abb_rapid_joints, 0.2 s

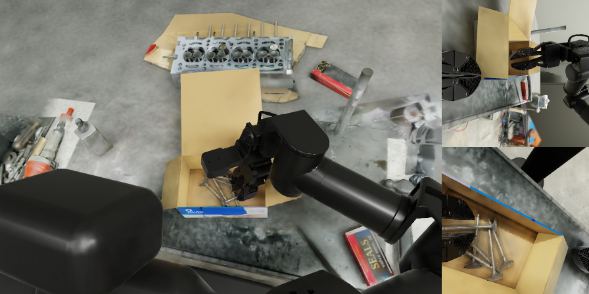R joints -49 -47 68 -124 11 33 82, 307 -65 48, -21 28 -94, 80 60 0, 20. L joints 10 74 -47 -100 35 -44 -35, 223 151 53, 15 -97 -20, -99 -15 -2, 0. Camera 38 -198 855, 42 23 -88, 22 -96 -14
T_ROB_R: MoveAbsJ [-48.7,-46.5,68.3,-123.7,10.9,32.6,82.0], vmax, fine, tool0;
T_ROB_R: g_MoveTo 20.1;
T_ROB_L: MoveAbsJ [9.6,74.0,-46.5,-100.2,34.7,-43.5,-34.9], vmax, fine, tool0;
T_ROB_L: g_MoveTo 0.0;

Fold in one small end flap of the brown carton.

T_ROB_R: MoveAbsJ [-51.9,-47.0,65.3,-128.2,8.8,37.1,86.1], vmax, fine, tool0;
T_ROB_R: g_MoveTo 21.1;
T_ROB_L: MoveAbsJ [9.5,73.8,-46.5,-99.6,34.8,-43.9,-35.1], vmax, fine, tool0;
